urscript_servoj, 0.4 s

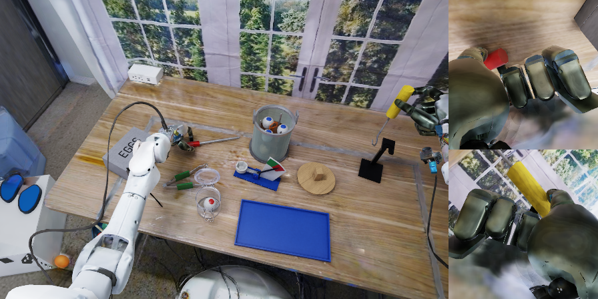R joints -60 -66 3 -115 40 -20 -17, 661 -324 380, 64 70 -33, -74 68 2, 21, tips -30 -151 239, -31 -186 242, -13 -141 144, 13 -141 142, 25 -150 134. L joints 38 15 4 -72 67 3 -32, 684 268 10, 12 -28 -95, 90 43 -1, 19, tips -34 152 235, -35 184 235, -10 148 141, 10 148 135, 28 157 124. Camera 38 19 895, 59 11 -80, 19 -98 0
servoj([-1.0408, -1.1555, 0.0556, -2.0041, 0.7041, -0.3523, -0.2983]) # right
rq_move(199) # right
set_thumb([-0.030, -0.151, 0.239]) # right
set_index([-0.031, -0.186, 0.242]) # right
set_middle([-0.013, -0.141, 0.144]) # right
set_ring([0.013, -0.141, 0.142]) # right
set_little([0.025, -0.150, 0.134]) # right
servoj([0.6637, 0.2561, 0.0680, -1.2495, 1.1659, 0.0483, -0.5603]) # left
rq_move(204) # left
set_thumb([-0.034, 0.152, 0.235]) # left
set_index([-0.035, 0.184, 0.235]) # left
set_middle([-0.010, 0.148, 0.141]) # left
set_ring([0.010, 0.148, 0.135]) # left
set_little([0.028, 0.157, 0.124]) # left

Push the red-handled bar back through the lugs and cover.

servoj([-1.1239, -1.0145, -0.0842, -1.8595, 0.5315, -0.2009, -0.4499]) # right
rq_move(255) # right
set_thumb([-0.030, -0.150, 0.240]) # right
rq_move(255) # left
